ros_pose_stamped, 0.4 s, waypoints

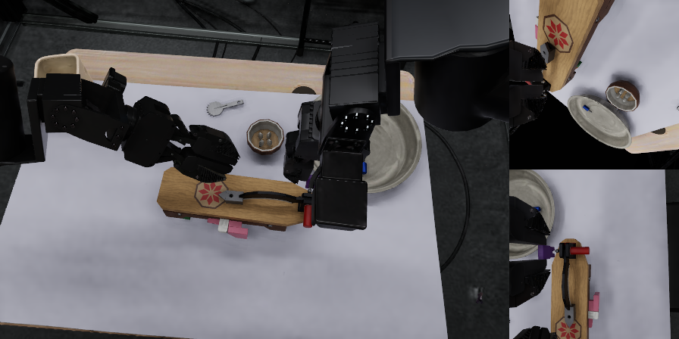R 398 -50 205, 2 1 -100, 3 100 2, 19. L 426 86 173, 0 -78 -63, 62 -49 61, 5. Camera 155 21 759, 41 3 -91, 7 -100 0
right_pose: {position: {x: 0.3984, y: -0.0496, z: 0.2054}, orientation: {x: 0.016, y: 1.000, z: 0.008, w: 0.009}}
right_gripper: {position: 0.0192}
left_pose: {position: {x: 0.4257, y: 0.0861, z: 0.1732}, orientation: {x: 0.852, y: 0.296, z: -0.143, w: 0.407}}
left_gripper: {position: 0.0046}

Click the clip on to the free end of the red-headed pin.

right_pose: {position: {x: 0.3986, y: -0.0514, z: 0.1843}, orientation: {x: 0.013, y: 1.000, z: 0.002, w: 0.003}}
right_gripper: {position: 0.0000}
left_pose: {position: {x: 0.4168, y: 0.0993, z: 0.1702}, orientation: {x: 0.891, y: 0.264, z: -0.051, w: 0.364}}
left_gripper: {position: 0.0040}
